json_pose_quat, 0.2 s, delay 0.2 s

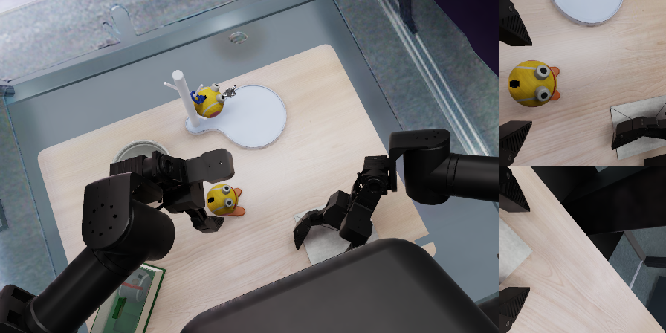R 101 -139 20, -44 51 -74, 75 66 0, 92. L 299 22 112, -7 -31 -95, -97 23 0, 91. Camera 146 8 904, 23 -10 -97, -38 -92 0
{"right": {"position": [0.101, -0.139, 0.020], "rotation": [0.327, -0.387, -0.849, -0.149], "gripper": 0.092}, "left": {"position": [0.299, 0.022, 0.112], "rotation": [0.129, 0.613, -0.773, 0.101], "gripper": 0.091}}

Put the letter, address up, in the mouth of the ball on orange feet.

{"right": {"position": [0.102, -0.138, 0.010], "rotation": [0.326, -0.387, -0.849, -0.150]}, "left": {"gripper": 0.092}}
